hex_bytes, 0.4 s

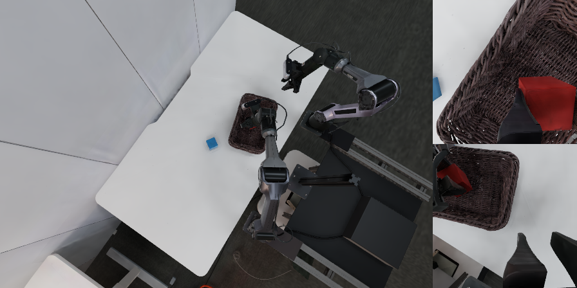R 335 942 486, -41 91 -9, 8 13 99, 40. L 191 1022 320, -8 98 18, 93 0 36, 50. Camera 1129, 0 98 19, 100 0 0

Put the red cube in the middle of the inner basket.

8008008008008008009887EA8018A8800800800EC1
